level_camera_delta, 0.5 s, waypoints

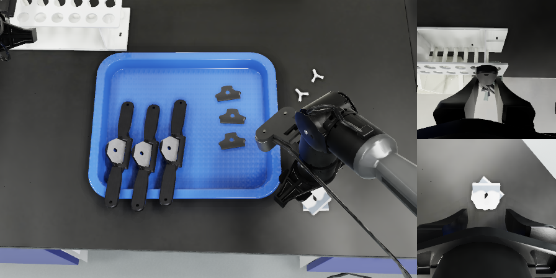R 172 800 224, 9 99 -10, -75 1 -66, 55. L -357 710 474, 2 68 73, -100 1 1, 23. Camera 846, 0 94 35, 100 0 0

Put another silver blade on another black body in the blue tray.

R509511490507500506501 L499514500500500500477
